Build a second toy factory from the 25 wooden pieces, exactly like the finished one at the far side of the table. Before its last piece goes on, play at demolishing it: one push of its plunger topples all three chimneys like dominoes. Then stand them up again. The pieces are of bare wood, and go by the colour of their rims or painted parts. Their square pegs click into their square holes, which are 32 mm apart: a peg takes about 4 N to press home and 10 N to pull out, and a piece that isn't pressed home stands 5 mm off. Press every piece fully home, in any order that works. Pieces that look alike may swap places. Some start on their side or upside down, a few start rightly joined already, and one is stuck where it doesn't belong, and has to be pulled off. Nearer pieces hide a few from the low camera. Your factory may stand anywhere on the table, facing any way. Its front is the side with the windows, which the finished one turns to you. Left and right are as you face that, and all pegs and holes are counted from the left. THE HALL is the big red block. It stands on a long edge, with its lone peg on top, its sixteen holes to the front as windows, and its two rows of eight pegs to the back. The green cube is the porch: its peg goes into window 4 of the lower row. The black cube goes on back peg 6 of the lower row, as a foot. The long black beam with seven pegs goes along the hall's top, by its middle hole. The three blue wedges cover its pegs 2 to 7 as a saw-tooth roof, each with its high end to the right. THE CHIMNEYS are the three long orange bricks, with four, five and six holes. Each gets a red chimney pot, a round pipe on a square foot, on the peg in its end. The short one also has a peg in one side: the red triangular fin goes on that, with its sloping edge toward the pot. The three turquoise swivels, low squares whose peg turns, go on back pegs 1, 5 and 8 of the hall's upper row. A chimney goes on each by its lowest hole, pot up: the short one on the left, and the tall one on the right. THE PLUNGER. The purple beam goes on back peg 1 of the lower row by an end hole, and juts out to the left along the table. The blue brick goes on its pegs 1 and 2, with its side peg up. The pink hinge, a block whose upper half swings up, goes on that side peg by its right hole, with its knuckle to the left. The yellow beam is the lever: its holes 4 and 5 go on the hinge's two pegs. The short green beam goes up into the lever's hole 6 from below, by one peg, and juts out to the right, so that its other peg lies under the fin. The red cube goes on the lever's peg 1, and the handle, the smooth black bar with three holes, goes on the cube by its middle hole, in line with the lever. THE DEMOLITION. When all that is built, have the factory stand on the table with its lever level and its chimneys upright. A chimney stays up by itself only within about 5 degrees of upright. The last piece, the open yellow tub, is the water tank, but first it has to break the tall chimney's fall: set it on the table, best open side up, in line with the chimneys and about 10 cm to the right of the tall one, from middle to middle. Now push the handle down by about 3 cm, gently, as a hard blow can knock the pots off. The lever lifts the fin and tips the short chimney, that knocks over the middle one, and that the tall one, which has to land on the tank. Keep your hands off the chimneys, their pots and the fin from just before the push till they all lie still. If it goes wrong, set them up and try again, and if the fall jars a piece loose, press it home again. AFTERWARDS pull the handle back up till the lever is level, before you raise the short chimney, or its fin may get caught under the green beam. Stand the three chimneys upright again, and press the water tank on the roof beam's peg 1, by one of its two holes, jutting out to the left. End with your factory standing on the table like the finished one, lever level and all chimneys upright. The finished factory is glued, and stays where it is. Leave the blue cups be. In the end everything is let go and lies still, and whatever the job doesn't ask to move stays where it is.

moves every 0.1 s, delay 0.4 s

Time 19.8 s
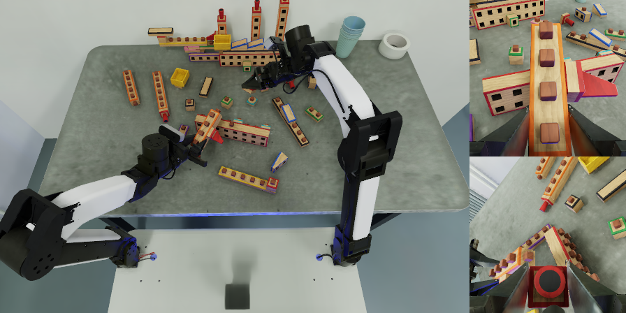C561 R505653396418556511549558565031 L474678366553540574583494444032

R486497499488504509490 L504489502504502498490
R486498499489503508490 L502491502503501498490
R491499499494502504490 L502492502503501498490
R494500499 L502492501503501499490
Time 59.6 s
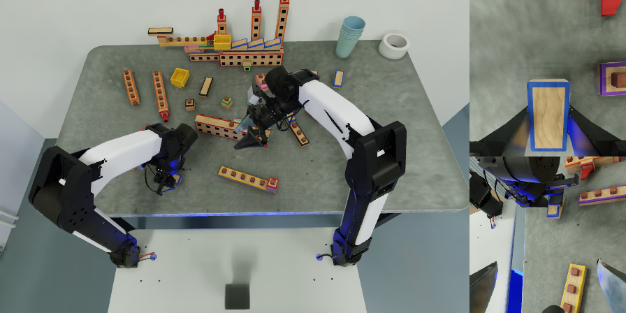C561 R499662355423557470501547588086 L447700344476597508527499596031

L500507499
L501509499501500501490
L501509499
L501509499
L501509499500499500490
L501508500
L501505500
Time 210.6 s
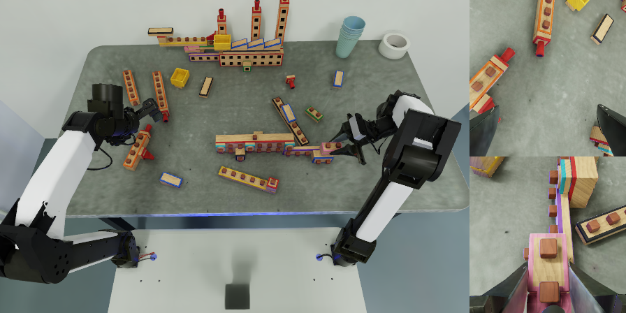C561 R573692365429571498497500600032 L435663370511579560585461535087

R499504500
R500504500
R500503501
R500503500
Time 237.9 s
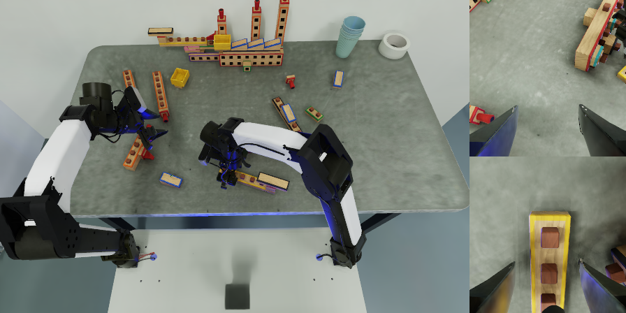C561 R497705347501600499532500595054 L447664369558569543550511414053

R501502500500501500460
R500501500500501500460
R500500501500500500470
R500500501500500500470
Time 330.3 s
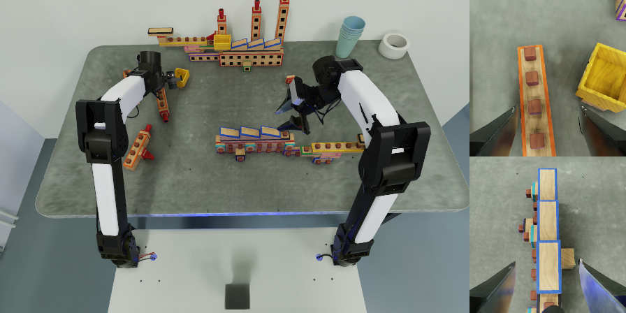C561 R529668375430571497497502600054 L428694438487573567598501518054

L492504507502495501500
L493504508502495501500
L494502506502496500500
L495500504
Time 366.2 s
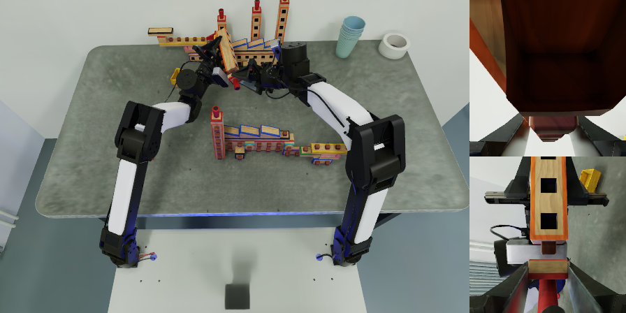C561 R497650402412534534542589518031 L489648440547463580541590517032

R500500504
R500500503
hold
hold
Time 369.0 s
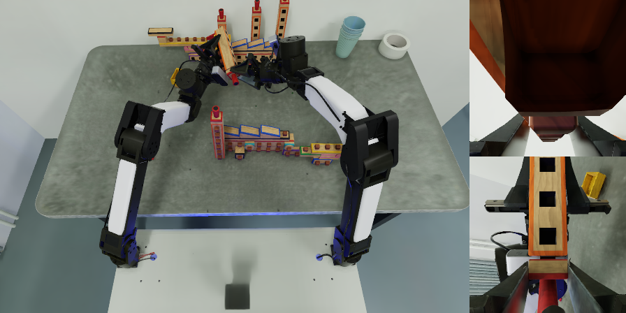C561 R496649406411533532540590519031 L488647440546462580541589518032

R503499505502502499490 L505500497501502500490
R504498507503503499490 L508499495501503500490
R504496509504504499490 L510499494501504501490
R506495511504505499490 L512498492502505501490
R507494514505506499490 L515498490502506501490
R508493516507507499490 L517497489503507501490
R509492519507508499490 L520497487503508501490
R511492521508509498490 L522496485503509502490
R511492521508509498490 L522497485503509502490
R511492520508509498490 L525497483504510502490
R511493520507509498490 L528497482504511502490
R511493520507509498490 L528497482504511502490
R511493520507509498490 L528497482504511502490
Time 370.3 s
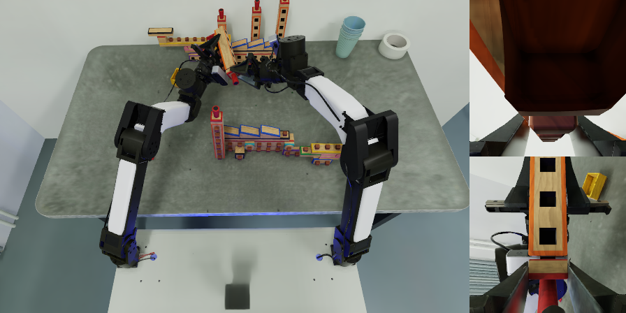C561 R496649406411533532540589520031 L488646440545462581542589518032

R511493520507509498490 L528497482504511502490
R511493520507509498490 L527497482504511502490
R511494520507509498490 L528497482504511502490
R511494520507509498490 L528497482504511502490
R511494520507509498490 L528497482504511502490
R511494520507509498490 L527498482504511502490
R511494520507509499490 L528497482504511502490
R509494517506508499490 L525498483504510502490
R508495515505507499490 L522499485503509502490
R507496513504506499490 L520499487503508502490
R506497511503505499490 L518500488502508501490
R505498509503504499490 L516500489502506501490
R504499507502504499490 L514500491502505501490
R503499505501503499490 L511500493501504501490
R502500503501502499490 L509501494501504501490
R501500501500501500490 L507501496500503500490
R500501499499500500490 L504501497500502500490
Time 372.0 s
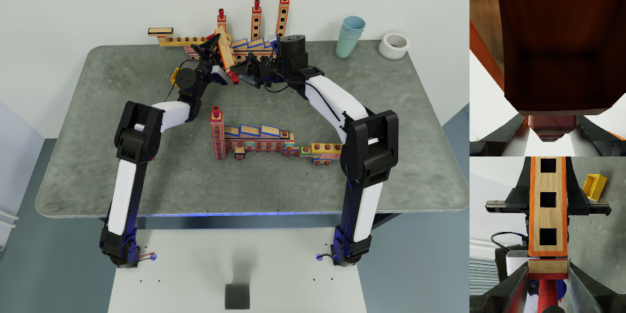C561 R496649406411533533540589520031 L488646440545462581542589519032

R499501498499499500490 L502501499500501500490
R498502496498498500490 L501502500500500500490
R498502497 L499502501499499500490
R499502499 L497502503499498500490
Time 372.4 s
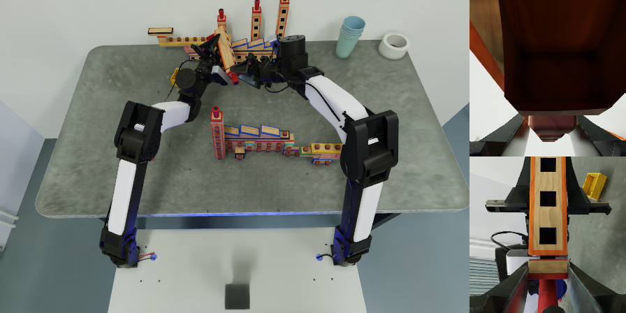C561 R496649406411533532540589520031 L488646440545462581542589519032

R499502499 L495503504499497499490
R499501499 L493502505499496499490
R499501499 L494502504499497499490
R499502499 L496502503
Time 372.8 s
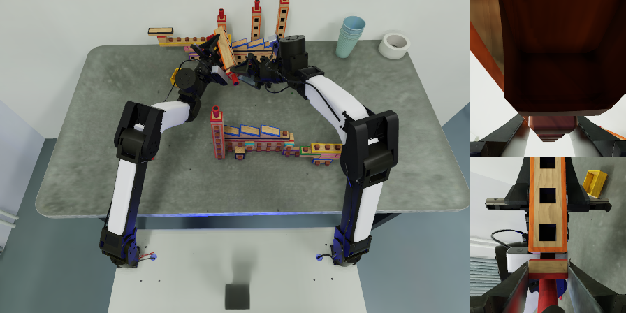C561 R496649405411533531540590519031 L487646441545462581542589518032

R499502499 L498502502
R499502499 L499502501
R499501499 L499502501
R499501499 L498501501
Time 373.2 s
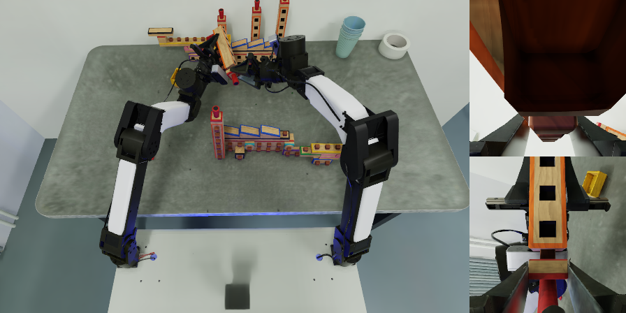C561 R496649405411533531540590519031 L487647441543463582542589518032

R499501499 L498501501
R499501499
hold
hold
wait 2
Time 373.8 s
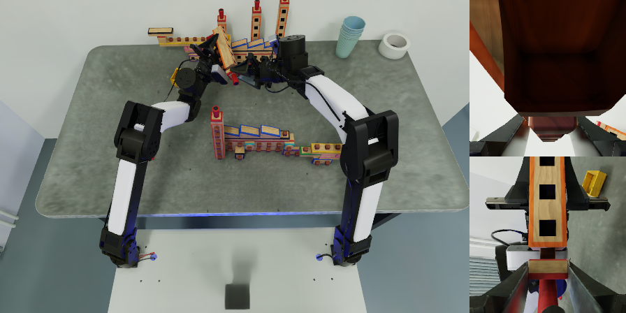C561 R496649405411533531540590519031 L486647441543463583542589518032

R501498501
R501498501
hold
hold
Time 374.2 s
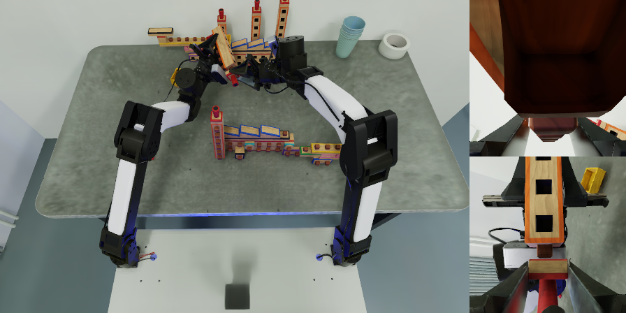C561 R496650405411534531540590518031 L486647442542463583542589519032

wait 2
R501500497 L506503496500503502490
R502500494 L511505494501506503490
R502500495 L510504494501505503490
R502499494 L505502497500503502490
R502500492 L502501499
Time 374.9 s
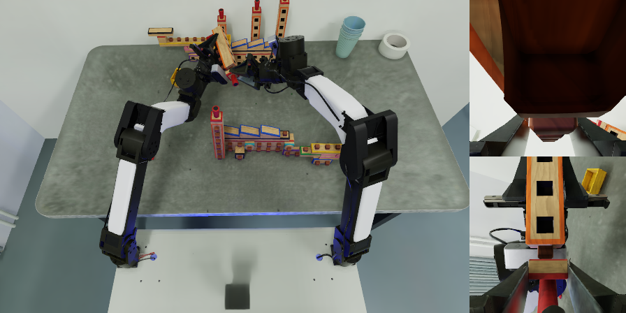C561 R496650405411534531540590519031 L486647441542463583542589519032

R501499493
R501499496
R502500498
R503501499500500499490
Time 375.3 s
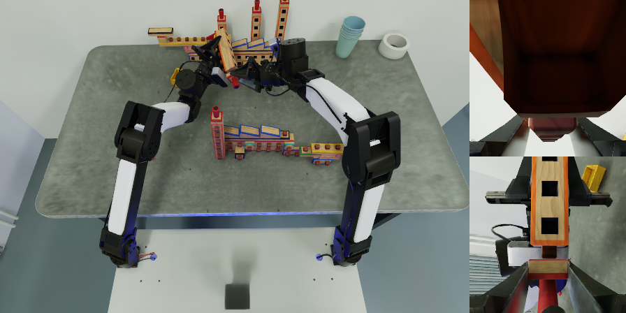C561 R497650403411534530540590519031 L488648440547463580541590517032

R503500500
R504500499500500498490
R503499499 L500498499
R503498499
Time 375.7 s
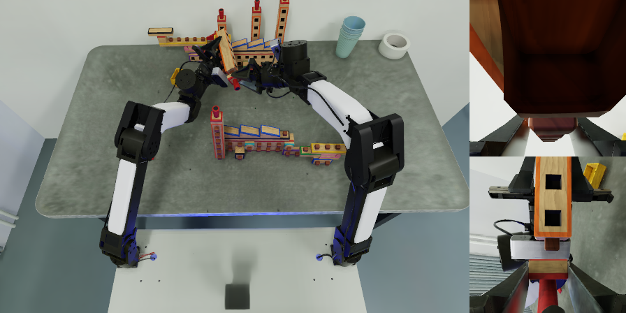C561 R497650401411533531540590519031 L489648440548464580541590516032

R503498499500499499490
R504498499
R504498499
R502499499
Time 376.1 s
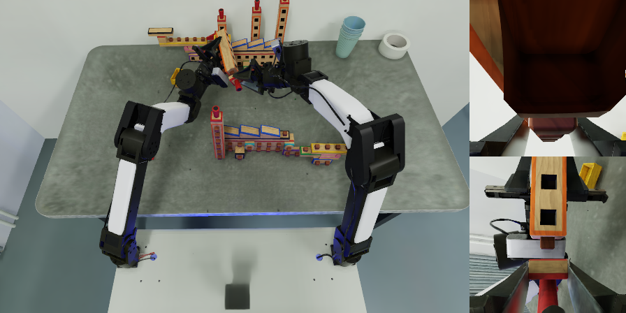C561 R498651401411535531542589519031 L489648440548464580540590516032

hold
R500498499
R500498499
R500498499
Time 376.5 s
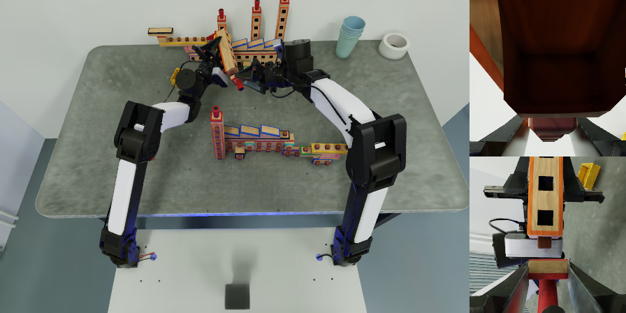C561 R500650401411536530542589520031 L489648440548464580540590516032

R500498499
hold
hold
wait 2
R501501496
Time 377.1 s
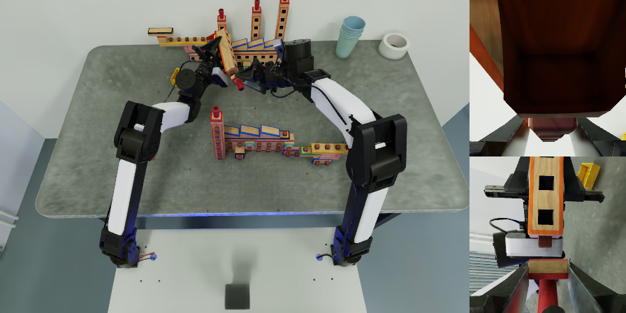C561 R500650401411536530542589520031 L489648440548464580540590516032

R501501491
R497503488500502501490
R493504489500505503490
R492503493499506503490
R496501502499504502490
R499500507
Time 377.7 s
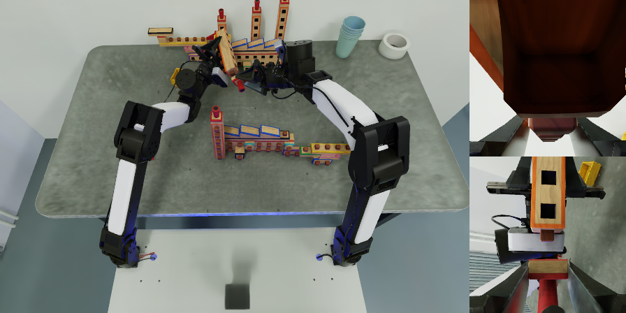C561 R500650399411535530542589520031 L489648440548464580540590516032

R499501509
R499502510
R500503507
R500504507
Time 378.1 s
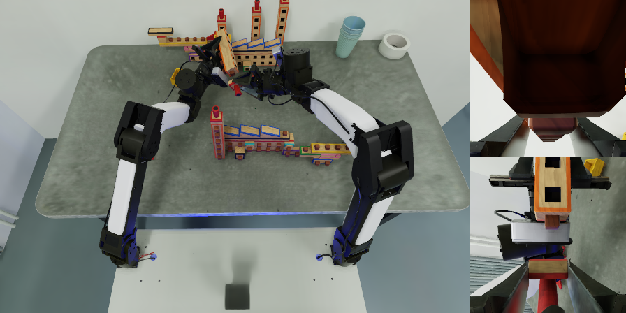C561 R498650396411533533540590518031 L489648440548464580540590516032

R500503508
R500503507
R501503503
R501504502
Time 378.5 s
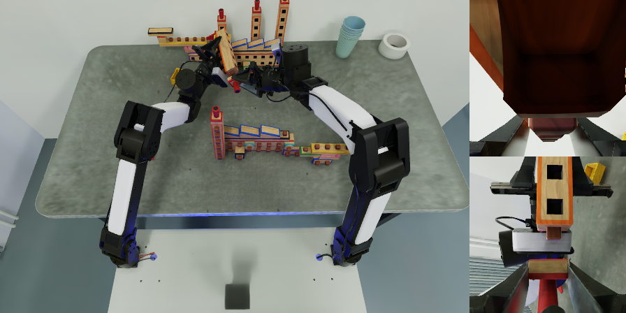C561 R497649399412533533540590518031 L489648440548464580540590516032

R500504502
R500503501
R500503501
R500503501
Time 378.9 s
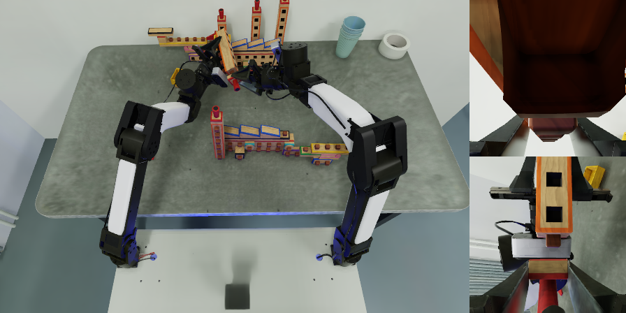C561 R497649400412533533540590518031 L489648440548464580540590516032

R500503501
R500502501
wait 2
R500500501
R500500503
R500499504
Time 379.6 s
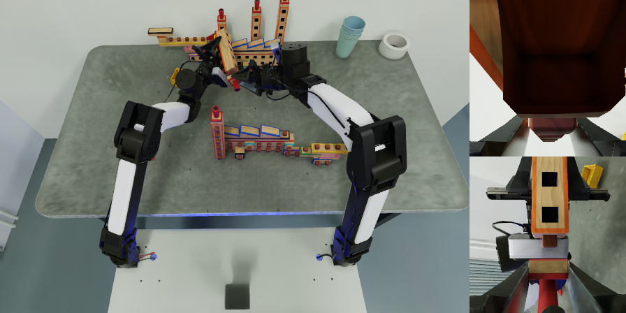C561 R497650401412533533540590517031 L489648440548464580540590516032

R500499504
R501499503
R501499503
R501499502
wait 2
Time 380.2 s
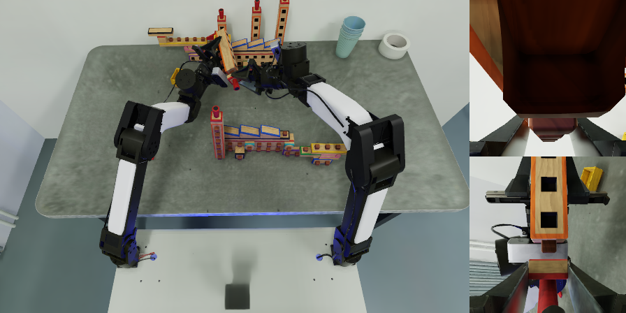C561 R497650402412533534540590517032 L489648440548464580540590516032

R500499500
R499499501
R499499502
R499500503
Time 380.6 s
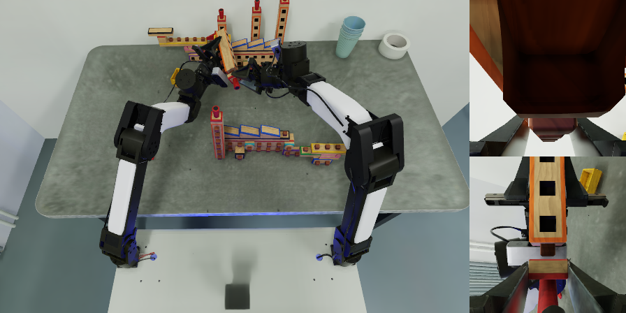C561 R497650403412533534541590517032 L489648440548464580540590516032

R499500503
R499500503
R499500504
R500500503 L502500499
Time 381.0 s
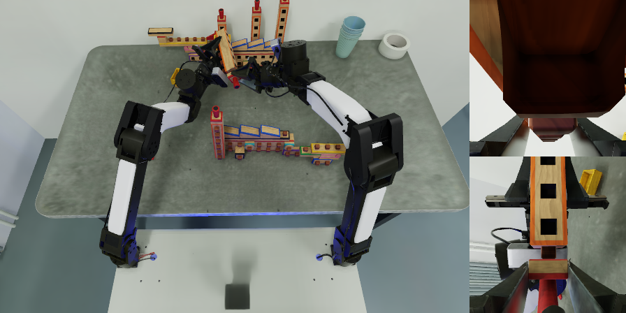C561 R497650403412533534540590517032 L488648440547464580540590516032

R501500503 L503500499
R501500502 L502500499
R501499502
R500499502
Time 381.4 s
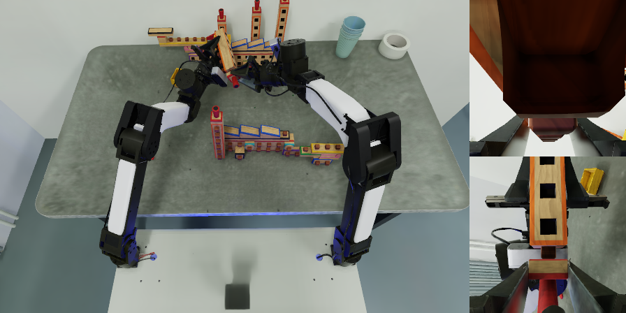C561 R496650404412533533540590516032 L488648440546464581540590517032

L498500501
hold
R501499503502502500490 L501500500
R501498504503503500490 L503499498501501500490
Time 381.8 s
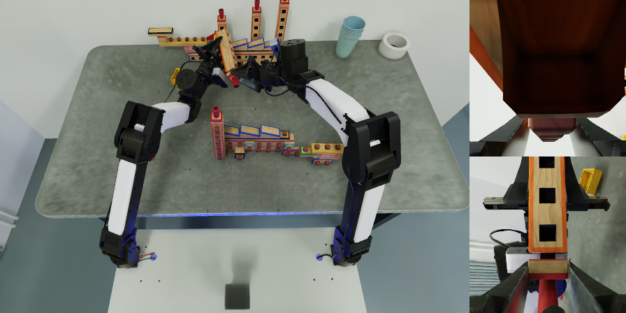C561 R497650404412534533540590516032 L489648440548464580540590516032

R502497506504503500490 L504499497
R503497508503504500490 L506499496501503500490
R504497508503504500490 L507500496501503500490
R504497508502504500490 L509500495501504501490
R504498507502504499490 L511500494502505501490
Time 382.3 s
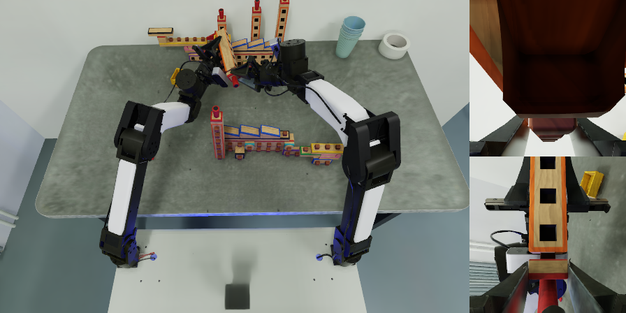C561 R496650404412533534540590517032 L489648440547464581540590516032

R504498509502504499490 L511500493502505501490
R504498511502505499490 L512500493502505501490
R506498513503506499490 L514501492501506501490
R507497515504507499490 L516501491502507502490
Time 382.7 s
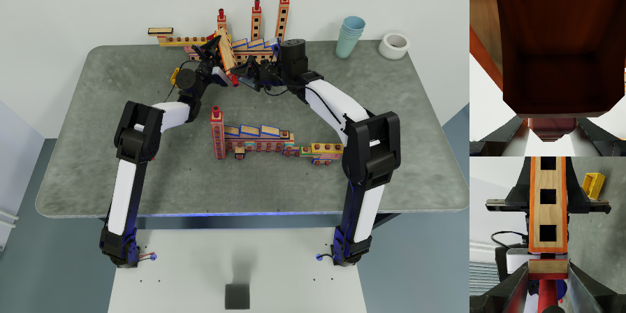C561 R496650405412532534540590519032 L488647440547463581541590517032

R508496515504507499490 L516501491502507502490
R508497515504507499490 L518500489502508502490
R508497514503507499490 L520501488502509502490
R509496516504508499490 L522501487502509502490
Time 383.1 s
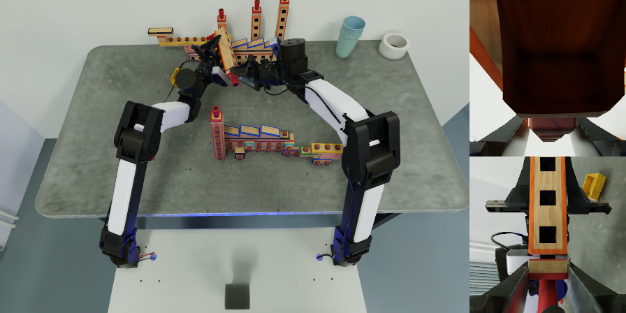C561 R496649405412532534539590519032 L488647440546463580541589518032

R509496518505509499490 L523500485503510502490
R510495520505509499490 L525500484503511502490
R511494521506510499490 L527499483503511502490
R500500500500500500490 L500500500500500500490
hold
L502500499
L503500499
R499501498499499500490 L501501500
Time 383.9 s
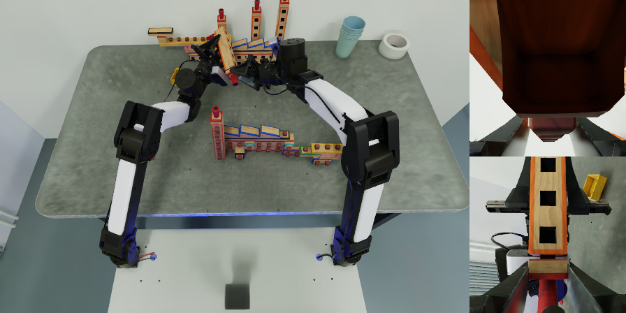C561 R496649405411531534539590520031 L488647440546463581541590518032

R498502496498498500490 L498501501499499500490
R497503493497497500490 L497501502
R497503494498498500490 L497502502
R497503495 L495501503499498500490
R497503496 L493502504499497499490
R497503496 L493502504499497499490
R497503495 L494502504499497499490
R498503496 L495502503
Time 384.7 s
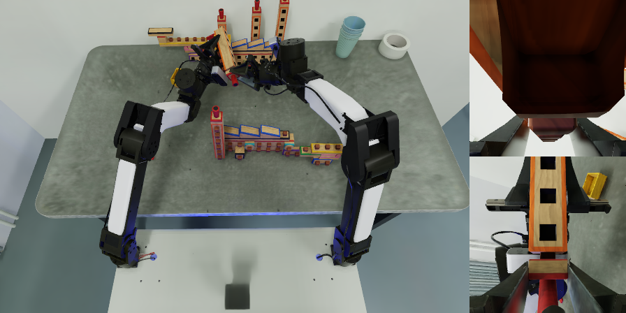C561 R496649405411532534539590519031 L488647440546463581541590518032

R498502496 L495502503
R499502497 L495501503
R499502497 L496501503
L498501502
